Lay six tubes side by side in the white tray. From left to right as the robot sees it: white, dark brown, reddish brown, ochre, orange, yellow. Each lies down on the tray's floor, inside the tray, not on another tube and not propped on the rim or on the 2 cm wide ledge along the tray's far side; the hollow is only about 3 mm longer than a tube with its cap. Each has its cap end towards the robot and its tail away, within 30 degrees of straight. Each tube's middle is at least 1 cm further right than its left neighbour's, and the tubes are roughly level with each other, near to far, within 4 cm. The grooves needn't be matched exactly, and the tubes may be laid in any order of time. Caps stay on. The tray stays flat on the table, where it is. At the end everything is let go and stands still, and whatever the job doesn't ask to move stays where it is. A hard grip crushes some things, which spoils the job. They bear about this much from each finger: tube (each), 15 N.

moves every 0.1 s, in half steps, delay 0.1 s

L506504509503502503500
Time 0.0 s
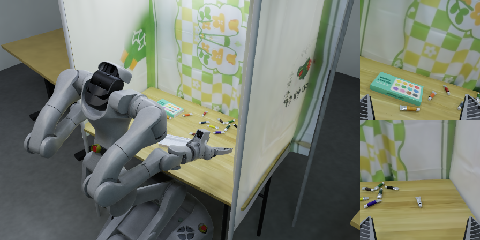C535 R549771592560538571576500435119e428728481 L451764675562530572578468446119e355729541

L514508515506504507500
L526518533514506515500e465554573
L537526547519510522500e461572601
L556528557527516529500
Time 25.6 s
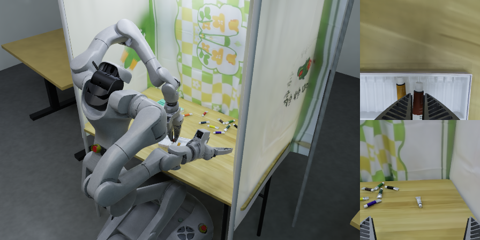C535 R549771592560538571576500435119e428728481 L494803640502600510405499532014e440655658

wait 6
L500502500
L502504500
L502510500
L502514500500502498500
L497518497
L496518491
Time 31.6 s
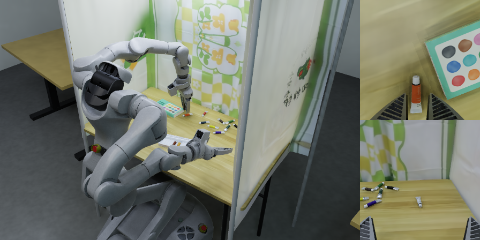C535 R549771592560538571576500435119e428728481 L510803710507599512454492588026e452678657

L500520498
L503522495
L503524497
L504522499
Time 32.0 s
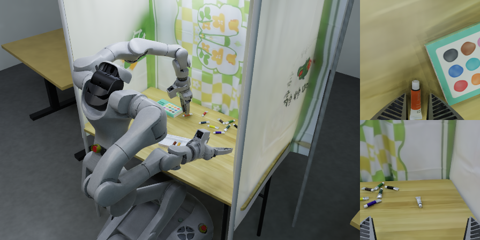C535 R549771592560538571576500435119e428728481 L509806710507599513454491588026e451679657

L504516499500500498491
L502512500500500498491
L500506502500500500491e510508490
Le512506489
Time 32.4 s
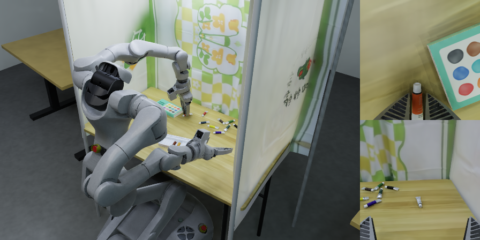C535 R549771592560538571576500435119e428728481 L509809710507599513454491588016e452681657

L500500500500500500500
L500500500
hold
hold
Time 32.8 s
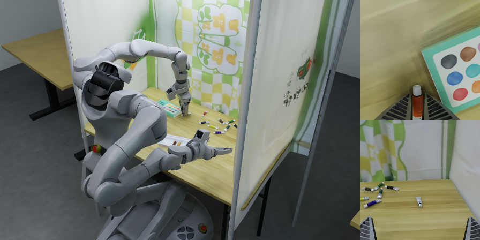C535 R549771592560538571576500435119e428728481 L508810711506599514455490589014e452680656

hold
hold
L502494498
L502486498
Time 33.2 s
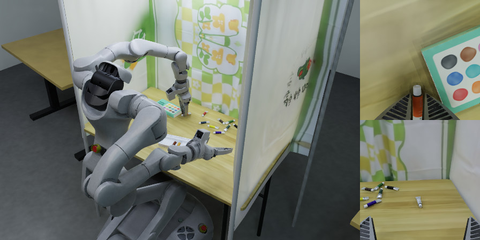C535 R549771592560538571576500435119e428728481 L508810711506599514455491589014e452679657

L502472498
L501462496500498500500
L502460473500490498500
L501462451500486498500
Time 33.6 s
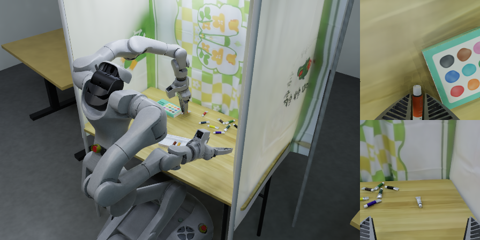C535 R549771592560538571576500435119e428728481 L507805709506599513453491588014e450675658

L500472426501478496500
L502482407503472493500
L498488388503468493500
L499490375503466493500
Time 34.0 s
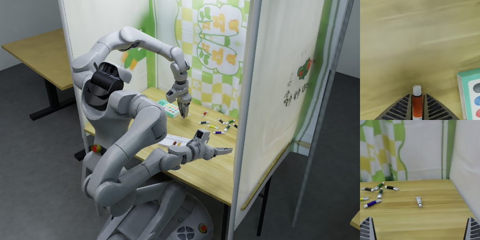C535 R549771592560538571576500435119e428728481 L507801691505599515438492578014e441665662

L501492365502464491500
L500494361504462491500e489492505
L499498363504462491500e506506499
L491510365500462492500
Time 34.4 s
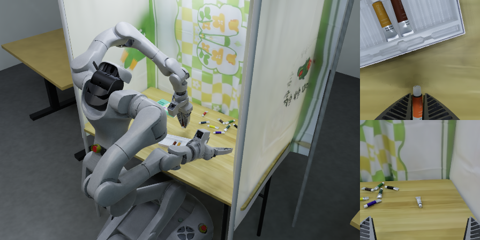C535 R549771592560538571576500435119e428728481 L507800664507598519418495558014e438660662

L494512379501468494500
L496514390501474494500
L496514415501480496500
L494514436502486498500
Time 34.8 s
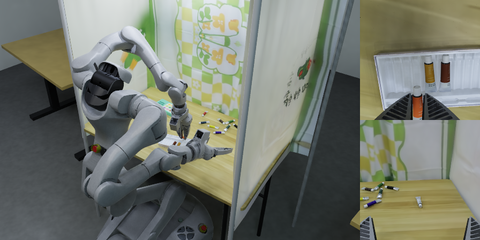C535 R549771592560538571576500435119e428728481 L506801641507597521407499537014e445663659

L498508464500492498500
L499504484
L501500496e508490488
L503498497e508488488
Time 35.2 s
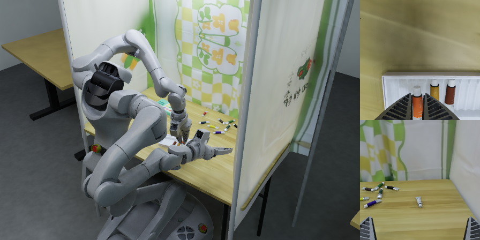C535 R549771592560538571576500435119e428728481 L505803634507597521405500533014e449666656

L506496501
hold
hold
L502502502
L503504503502500500500
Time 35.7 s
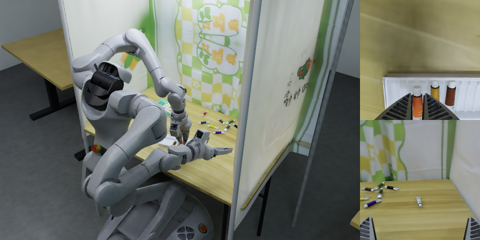C535 R549771592560538571576500435119e428728481 L506803634507597521406500533014e449665655

L499510506
L499514506502502500500
L500516502
L502518498
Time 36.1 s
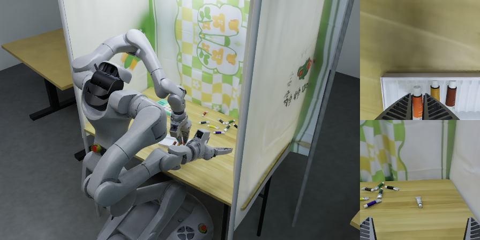C535 R549771592560538571576500435119e428728481 L506805635507597522406500533014e450665655

L500518498
L500516498
L502512498
L502508500
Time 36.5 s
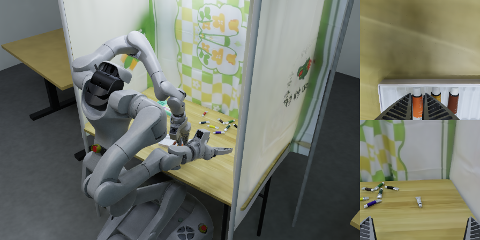C535 R549771592560538571576500435119e428728481 L505808634507597522406500534014e451667654

L502506502500500500506
L503502503500500500506
hold
hold
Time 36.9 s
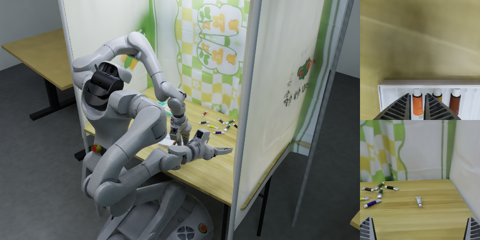C535 R549771592560538571576500435119e428728481 L506808634507597522406500533018e452668654

hold
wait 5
L500492500
L500482500
L498462502
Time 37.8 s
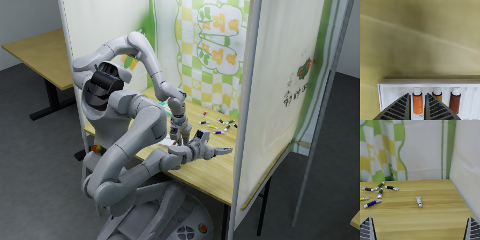C535 R549771592560538571576500435119e428728481 L506808634508597523406500534018e451667654

L495448503
L489440525
Re510500488 L483434543
R511504512497498497500e525522491 L476434569498498500500
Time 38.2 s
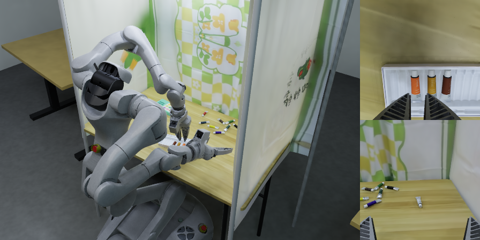C535 R549771592560538571576500435119e429729481 L505798638508597523406500534018e445660657

R520506524494496493500 L472438588496498501500
R541512548489494486500 L467454610496498499500
R556514570484490481500 L468464624496498499500
R563514601480486474500 L466478634494498499500e412486530
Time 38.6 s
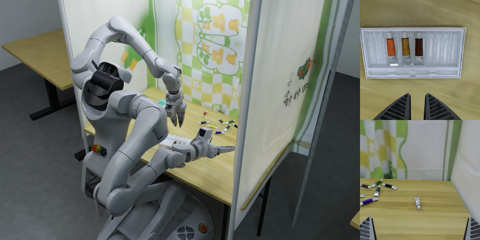C535 R555774598560539570578492438119e439740482 L498788656507598520406500534018e429652663

R567514618476484466500 L465488641493498497500
R567514635471480461500 L462490644495498497500
R566514643468478456500 L460492646496498499500
R563512646463478453500 L462494644494498499500
